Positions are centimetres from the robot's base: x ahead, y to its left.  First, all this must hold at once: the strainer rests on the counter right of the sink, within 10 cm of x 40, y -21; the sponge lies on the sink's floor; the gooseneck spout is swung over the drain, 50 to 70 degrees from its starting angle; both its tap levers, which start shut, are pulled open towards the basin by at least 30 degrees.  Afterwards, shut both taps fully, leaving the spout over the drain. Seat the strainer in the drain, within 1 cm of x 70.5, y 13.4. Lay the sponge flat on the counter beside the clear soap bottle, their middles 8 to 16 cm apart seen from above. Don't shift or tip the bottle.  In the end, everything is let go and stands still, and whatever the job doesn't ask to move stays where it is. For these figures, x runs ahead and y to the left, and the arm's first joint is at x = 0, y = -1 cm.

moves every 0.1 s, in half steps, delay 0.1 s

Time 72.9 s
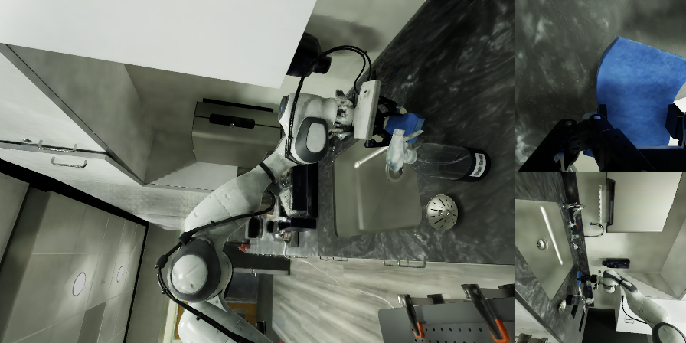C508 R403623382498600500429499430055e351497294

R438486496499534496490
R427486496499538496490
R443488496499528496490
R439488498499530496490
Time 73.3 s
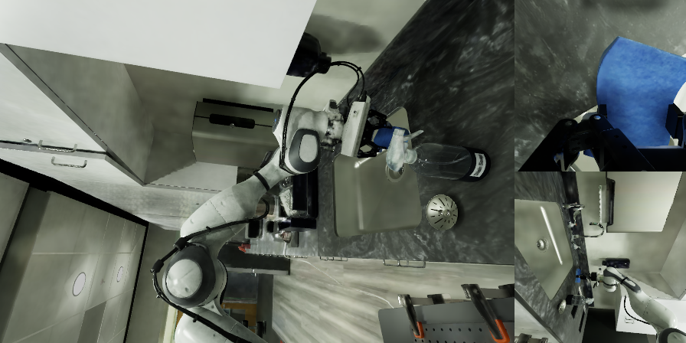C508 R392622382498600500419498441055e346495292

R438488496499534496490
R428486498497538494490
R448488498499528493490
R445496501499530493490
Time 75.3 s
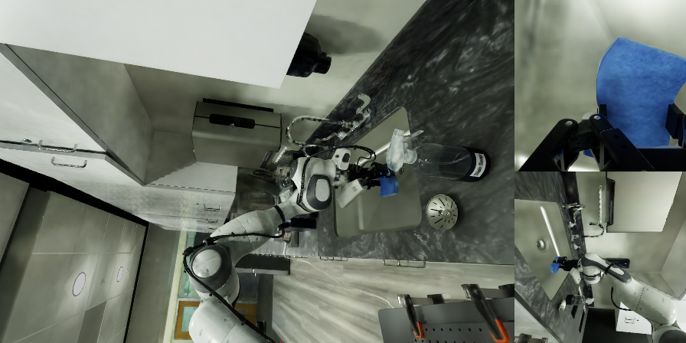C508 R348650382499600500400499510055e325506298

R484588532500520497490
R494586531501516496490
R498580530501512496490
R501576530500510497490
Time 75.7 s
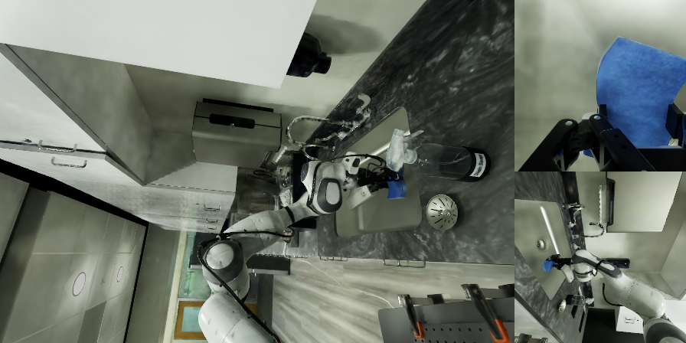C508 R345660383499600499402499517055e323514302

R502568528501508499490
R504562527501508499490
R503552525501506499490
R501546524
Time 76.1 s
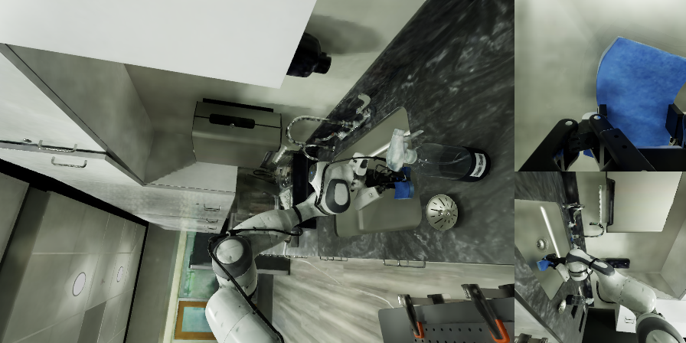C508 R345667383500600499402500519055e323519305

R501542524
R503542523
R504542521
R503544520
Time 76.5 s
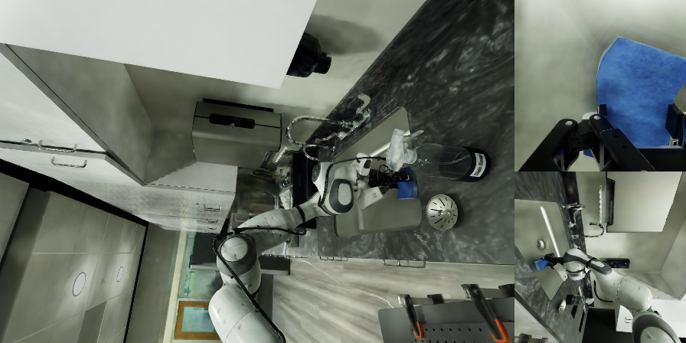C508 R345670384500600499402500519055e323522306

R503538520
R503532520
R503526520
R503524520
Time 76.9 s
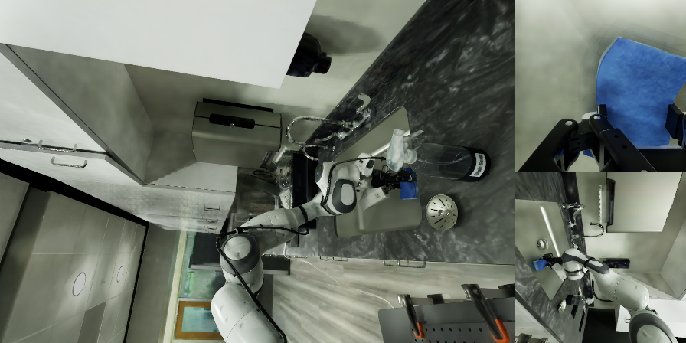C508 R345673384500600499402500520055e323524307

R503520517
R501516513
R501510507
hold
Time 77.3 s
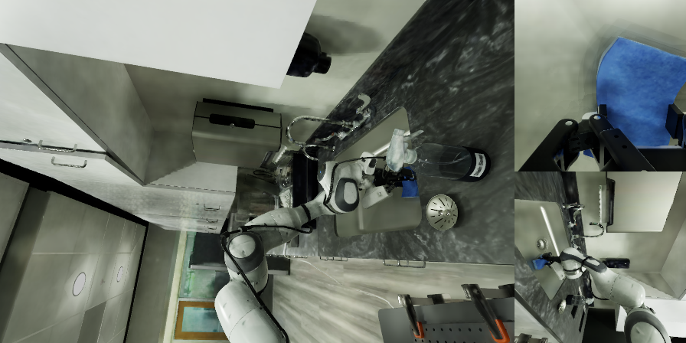C508 R345676386500600500402500521055e323527308

hold
R499494499
R500494497
R499494496
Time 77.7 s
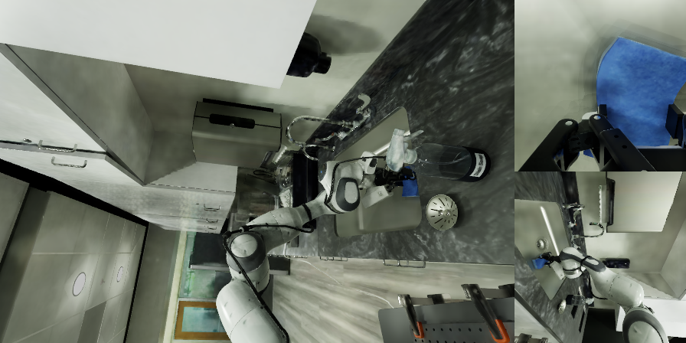C508 R345676387500600500402500522055e323528308

R500494494
R500494494
R500494494
R500494494
R500494494
R500494494
R500496494
R500496494
R500496494
R500496494
R500496494
R499498496
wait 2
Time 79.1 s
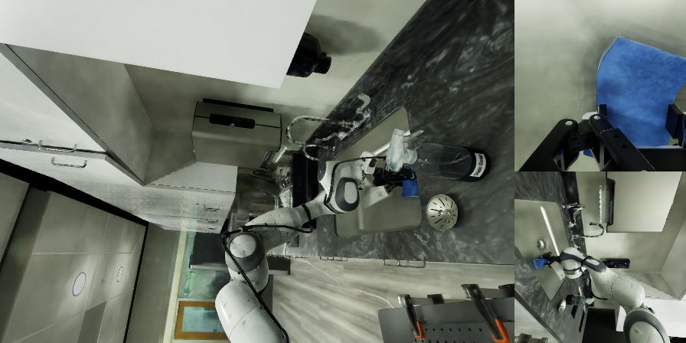C508 R345676386500600500402500522055e323527308

hold
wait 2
R500500500500500500533
R500500500500500500533
R500500500500500500533
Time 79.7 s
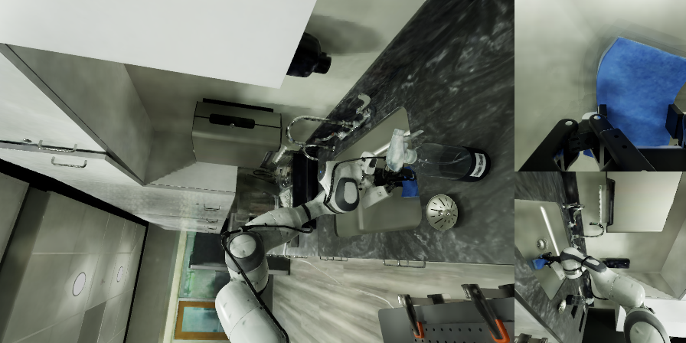C508 R345676386500600500402500522060e323527308

R500500500500500500524
R500500500500500500515
R500500500500500500505
hold
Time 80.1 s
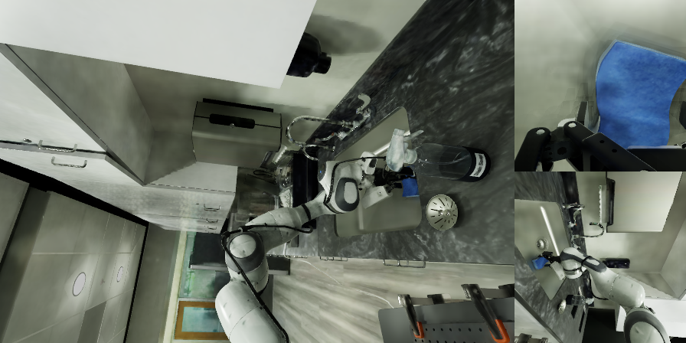C508 R345676386500600500402500522088e323527308

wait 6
R500462500
R500426500
R491384511507496499500
R483354520514494497500
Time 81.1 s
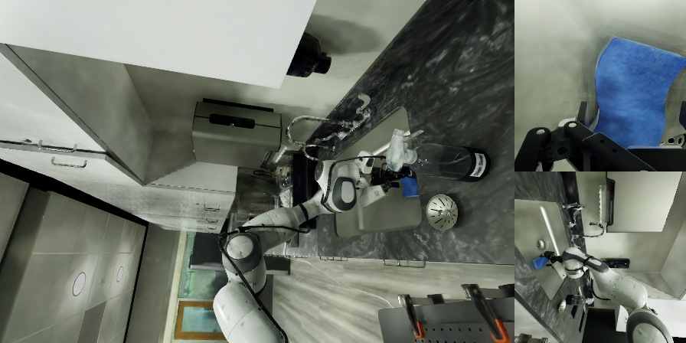C508 R345671387500600501402500522087e322523306

R469346531524490499500
R461348538531486498500
R460356545538484496500
R463362550541482493500
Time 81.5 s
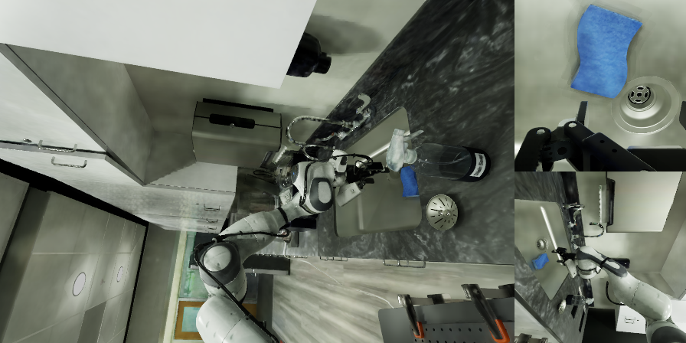C508 R339649394499599513402497517087e322510299

R463364553544480493500
R461364555545480492500
R458364557545480492500
R457364559544478493500
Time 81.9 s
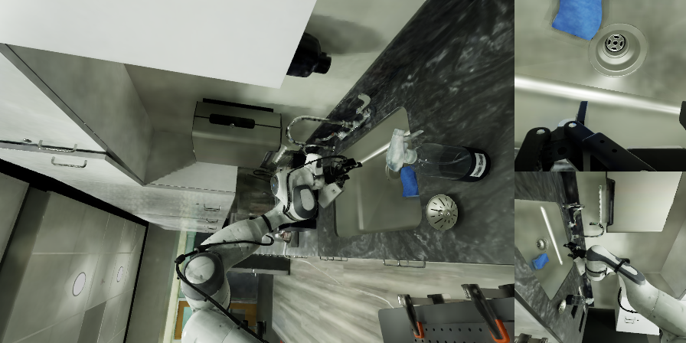C508 R333628404499594534400496508087e323500291

R457364565544478493500
R457364570544480493500
R461372583542482495500
R462380596541484496500
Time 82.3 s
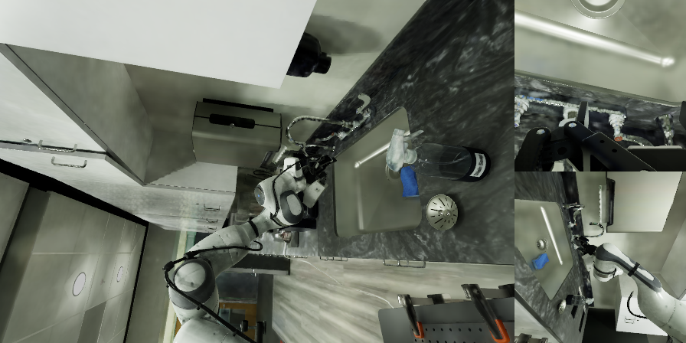C508 R324608413496585553400497498087e325494286

R469406603534488495500
R476428610528490495500
R479448613524494496500
R485472596520496495500
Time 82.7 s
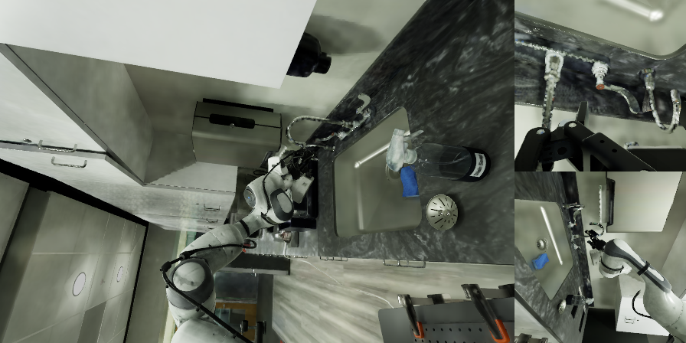C508 R319593424493576565400497492087e327493286

R487486602517498495500
R487496605514498495500
R487496607514500495500
R490500602513500496500
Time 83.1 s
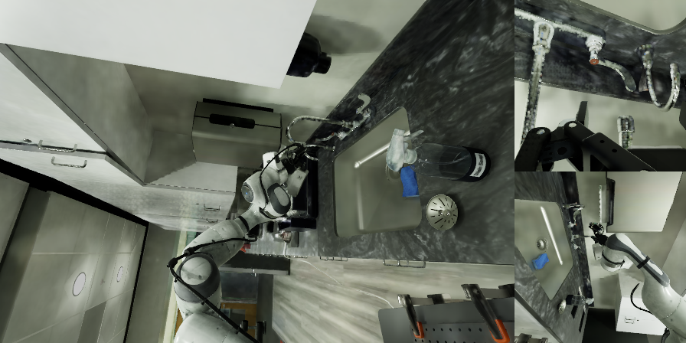C508 R316588433492572569400498490087e326496289

R493502588509500497500
R493504576507500499500
R495504569507502499500
R499504562507502499500
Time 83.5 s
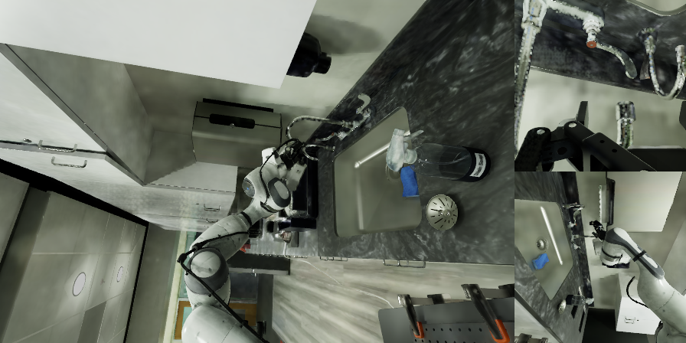C508 R314587441492570571401499490087e325501294

R499504557506502497500
R498506552
R497506551
R495506549
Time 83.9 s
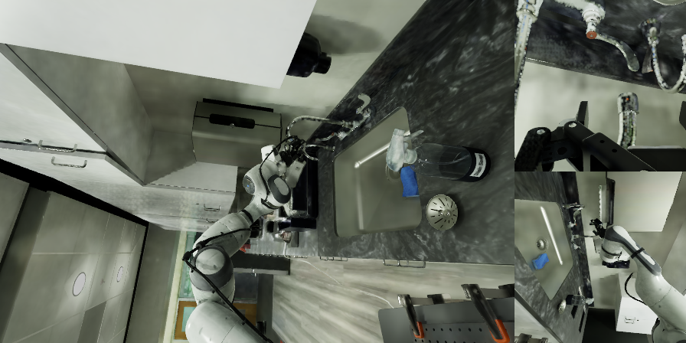C508 R314586446492569572400499490087e324504296

R494506545506500497500
R495508538
R498510533
R500510528
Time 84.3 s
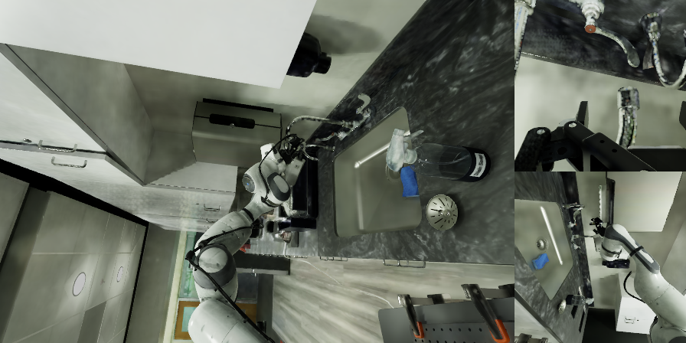C508 R313586448492568573400499490087e323506297

R500508528
R501508527
R503506525
R503504520
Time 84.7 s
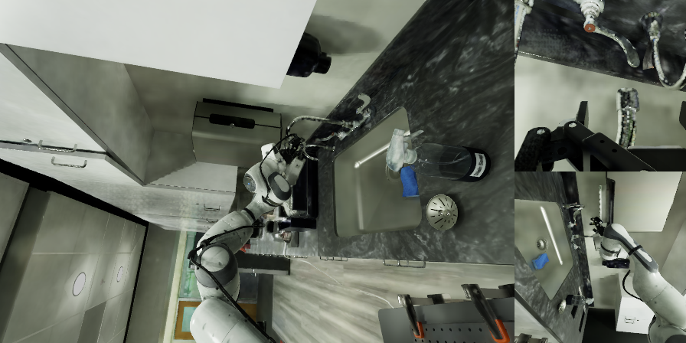C508 R313587449493568573401500490087e323507298

R503498514
R501494507
R500494503
R500494497
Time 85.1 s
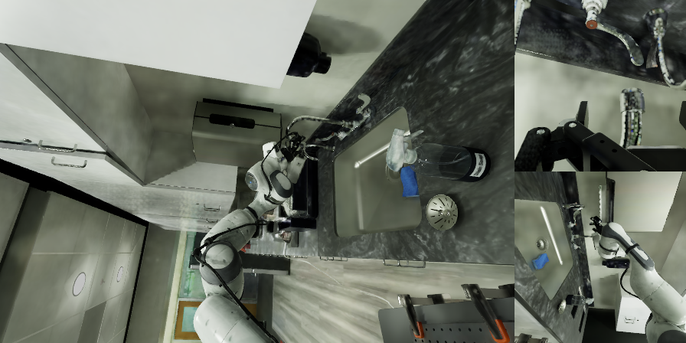C508 R313588452493567574400501490087e323510300

R500496497
R501498496
R501500496
R501500496
R500500494
R500500494
R500502494
R500502494
R500502494
R500502494
R500500494
R500500494
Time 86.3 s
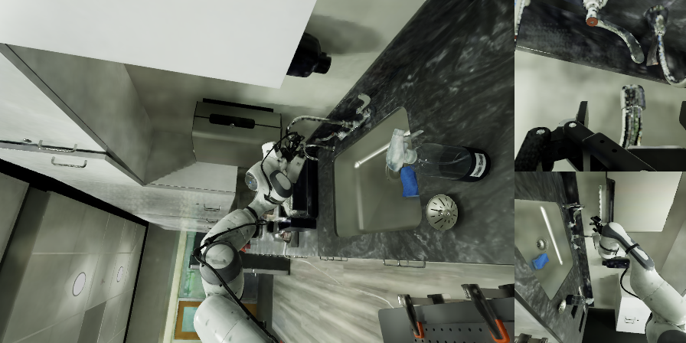C508 R313587452493567574400501490087e323510300

R499498496
R499498496
R497498497
R497496497
R497496497499500501460
R497498497499500501460
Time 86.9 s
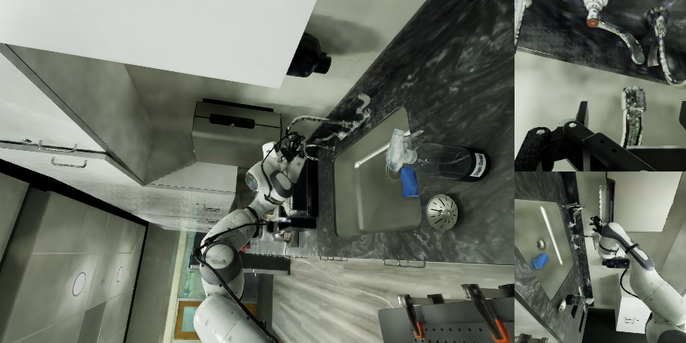C508 R313587452493567574400501491086e323510300

R499500496499500501460
R497502497499500501460
R499502499499500501460
R499500499500500500460
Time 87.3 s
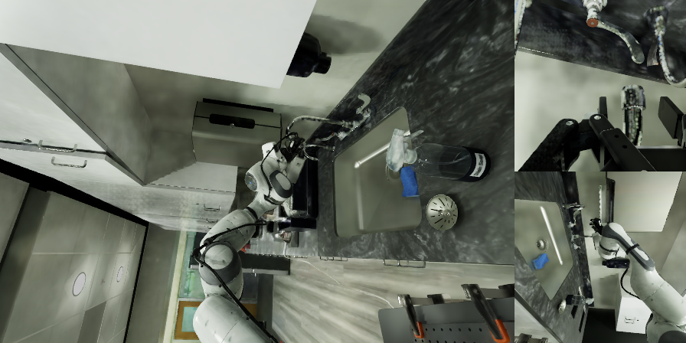C508 R313587452493567574400500491050e323509299

R499500499500500500460
R499500499500500500465
R500500500500500500475
R497500500500500500477
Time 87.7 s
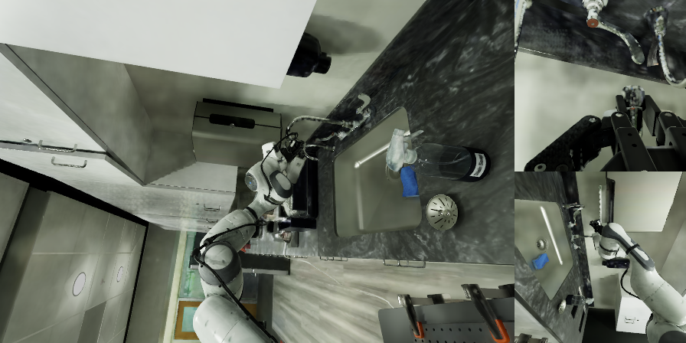C508 R313587452494567574400500491023e323509299

R497500500500500500477
R497500500500500500477
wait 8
R502500487
R503500475497500500490
R509500461
R513500448
R519500437494498500490
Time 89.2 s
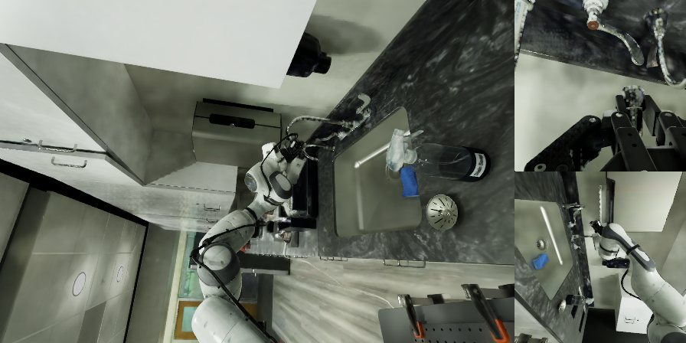C508 R314587450494567574400500491023e323508298

R525500431
R533500425494498500490
R541500421494498500490
R553500417494498500490
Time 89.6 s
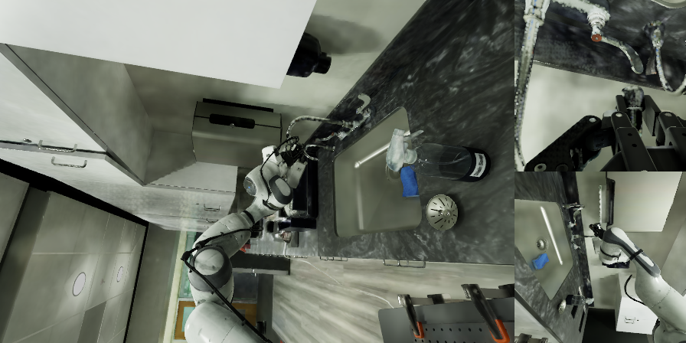C508 R316587443494568573400500491023e325502295

R566500416493498498490
R577500419493498498490
R587500423493500498490
R576500443
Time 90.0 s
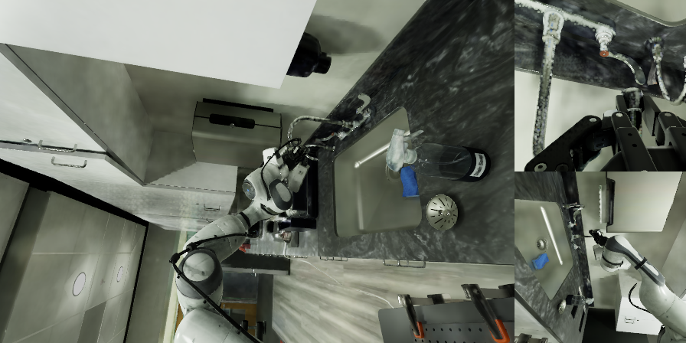C508 R321587433492571570400499490023e331495290

R578498454
R578498463497502497490
R578498468
R575498474
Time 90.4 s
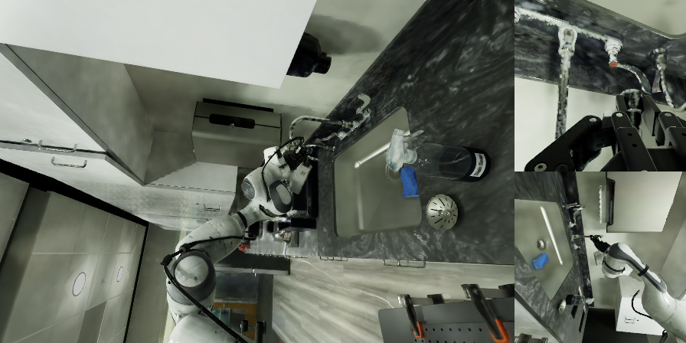C508 R327587427492572569401499489023e337491287

R572498480
R571498484
R568498487500504497490
R568498490
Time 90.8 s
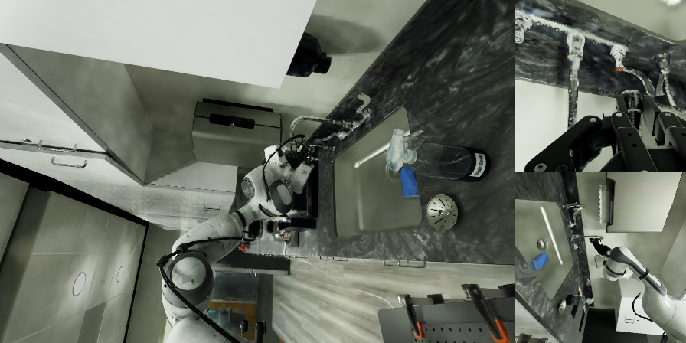C508 R331587425491573568401499489023e340490285

R568498492
R568498492
R567498494500504497490
R564498497500506497490
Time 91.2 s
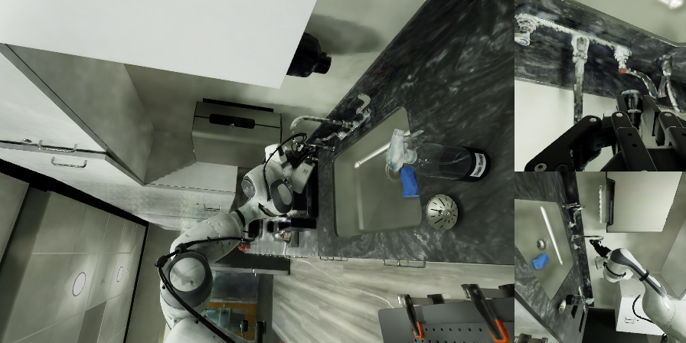C508 R333587424491573567401499488023e342489284

R559498498500506497490
R555498499500506497490
R555498499500506497490
R555498499500506497490
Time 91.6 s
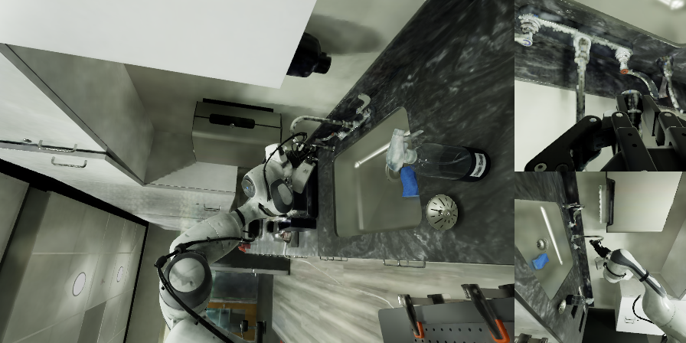C508 R334587423491573567401499488023e343489284

R554498501
R548498503
R545498503
R544498505
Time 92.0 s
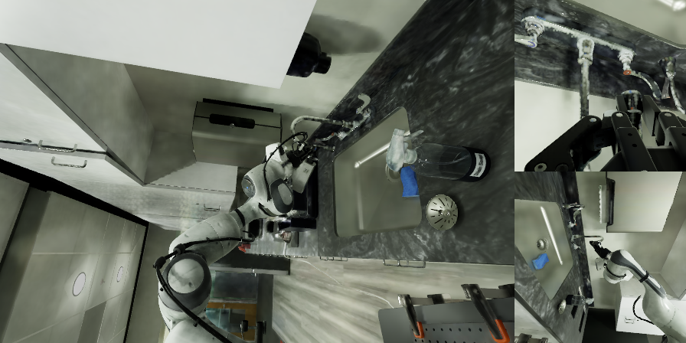C508 R335587423492574567401499489023e343488284

R544498505
R542498506
R542498506
R541498505
R541498505
R517498503500502500522
R494500500500500500522
R496500493500500500522
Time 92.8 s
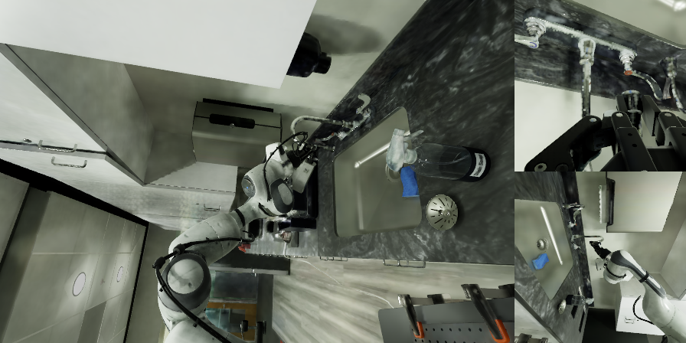C508 R336588422492574567401499489027e343488284

R493498487500498500513
R498494463
R502492439501500501500
R492502441503514511500
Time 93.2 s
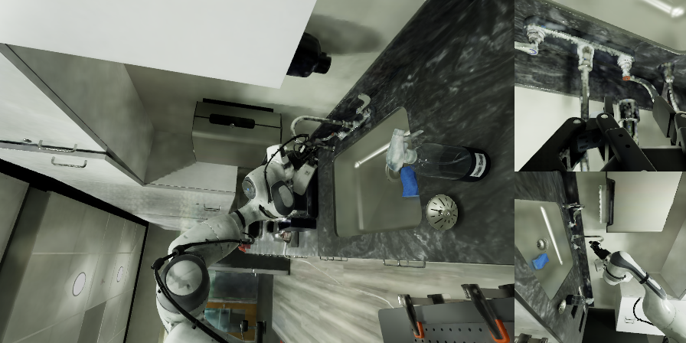C508 R335589419491575566401498489045e343487282

R482514450501526518500
R471524478500534525500
R459530504500540531500
R457532525501542533500
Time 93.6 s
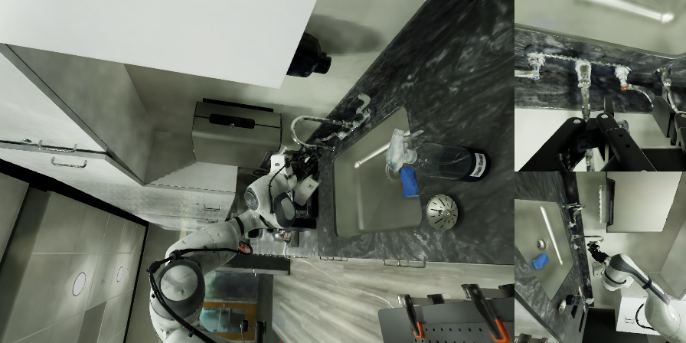C508 R333592411492575566401489501045e343485279

R461538538501546533500
R463542550502546531500
R462544559502546531500
R462544567502546531500
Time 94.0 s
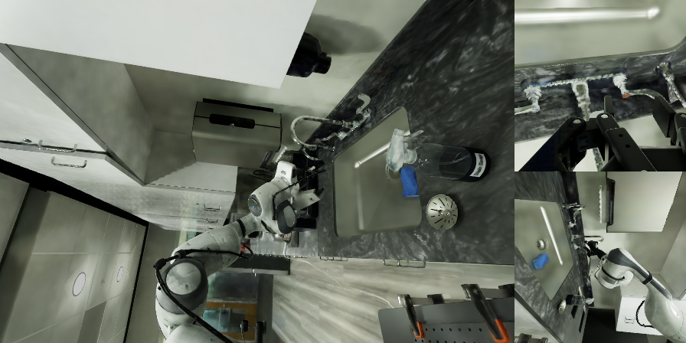C508 R326596410493575565406472522045e337487282

R465544570504546533500
R467542575504546533500
R467542577505546534500e443572559
R471542582507544533500
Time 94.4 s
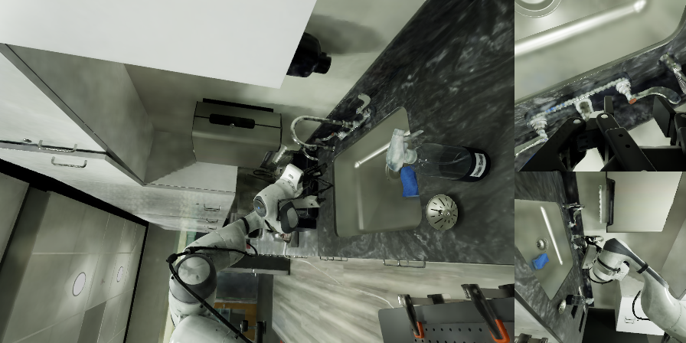C508 R321602415495575566420458542045e330493287

R469542586508542534500
R475540592509542535500
R480540595509542535500
R483538597511542537500
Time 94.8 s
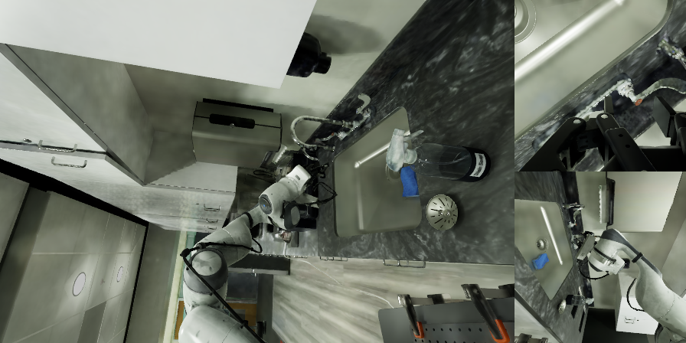C508 R317607422495574567439444556045e325500293

R483536600514542537500
R487536605515542538500
R493534607516542540500
R500536609518542541500
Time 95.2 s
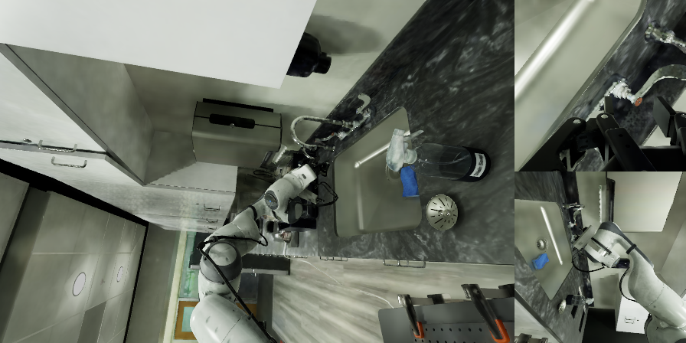C508 R314610432495570571462433564045e324509299

R504536610518544541500
R507536610518544541500e482626554
R506536609518544541500
R499536607518542541500
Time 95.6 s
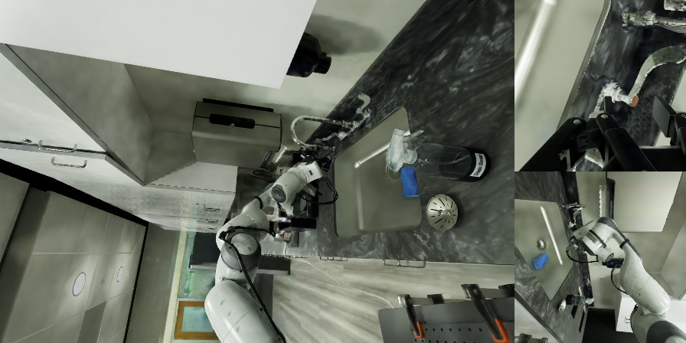C508 R315613443496565576489424564045e325520306

R487538607519540540500
R480540606518532533500e422672512
R472542600515524524500
R468542584514514517500
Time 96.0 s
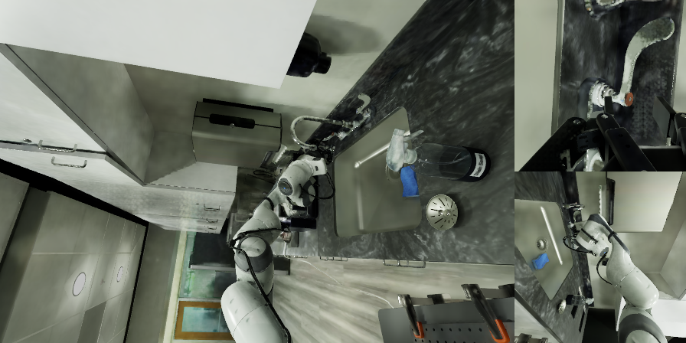C508 R318616455500561579517422560045e316535308

R467546572511506509500
R470548560507500504500
R475546552506498503500
R475540541504496501500
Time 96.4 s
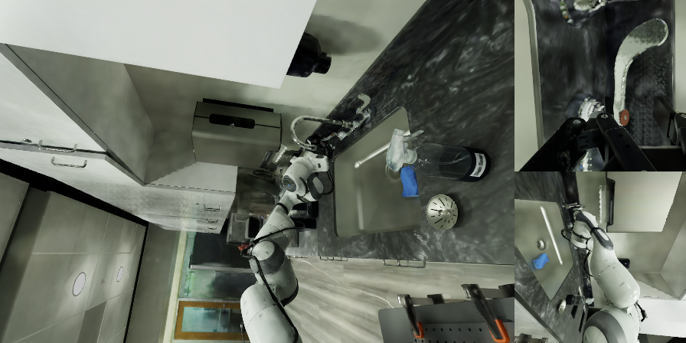C508 R318619464503558582525421555045e312550308

R473538535504494501500
R473536529503494503500
R476536529501494501500
R480538528501494501500
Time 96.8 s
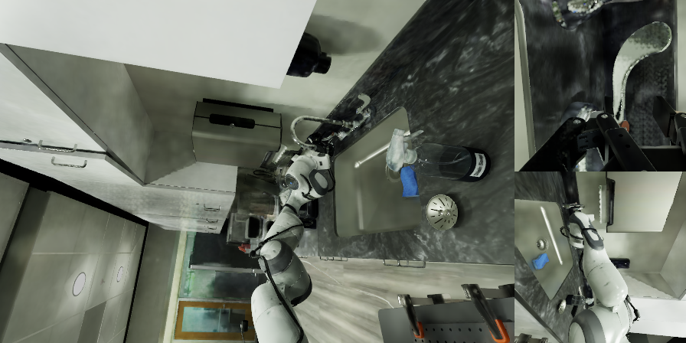C508 R317621468504557582525420554045e314557309

R480540528501494501500
R479542521500492503500
R500500500500500500500
R500500500
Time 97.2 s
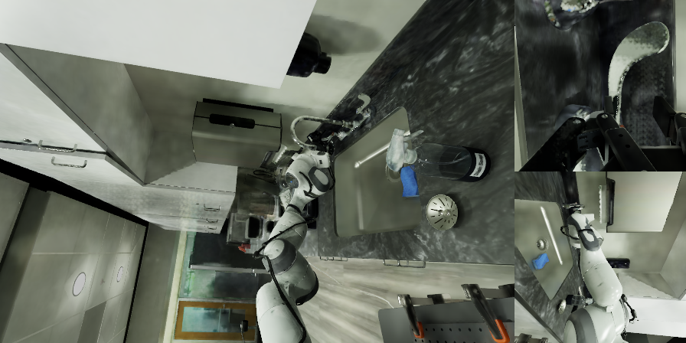C508 R317620470504556582526420554045e315560310

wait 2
R499502493
R496500484
R492506483
R485514481500496503500
